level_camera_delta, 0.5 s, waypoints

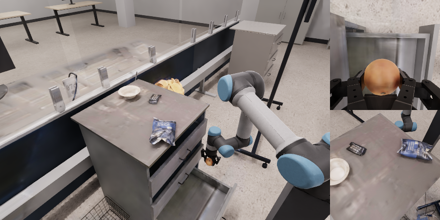R 289 1090 884, 1 100 0, 80 0 -60, 45. Camera 1511, -1 59 81, 100 2 0

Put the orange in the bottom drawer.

R538727437500500500484
